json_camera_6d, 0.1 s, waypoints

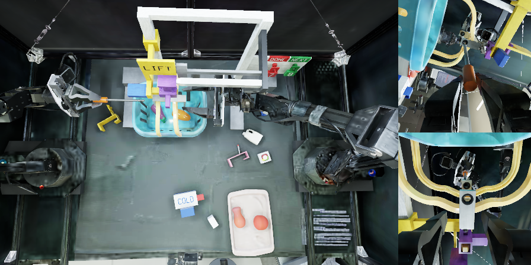R -29 -95 685, -100 -3 -3, -2 99 -13, 45. L -305 -96 705, 100 1 2, 2 -51 -86, 16. Camera 899, 3 -14 -99
{"right": {"position": [-0.029, -0.095, 0.685], "rotation": [-0.032, 0.132, 0.991, -0.024, 0.991, -0.133], "gripper": 0.045}, "left": {"position": [-0.305, -0.096, 0.705], "rotation": [0.001, -0.858, 0.514, 0.022, -0.513, -0.858], "gripper": 0.016}}

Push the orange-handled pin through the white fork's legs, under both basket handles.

{"right": {"position": [-0.030, -0.092, 0.688], "rotation": [-0.028, 0.130, 0.991, -0.018, 0.991, -0.130], "gripper": 0.046}, "left": {"position": [-0.305, -0.096, 0.705], "rotation": [0.003, -0.858, 0.514, 0.022, -0.514, -0.858], "gripper": 0.000}}
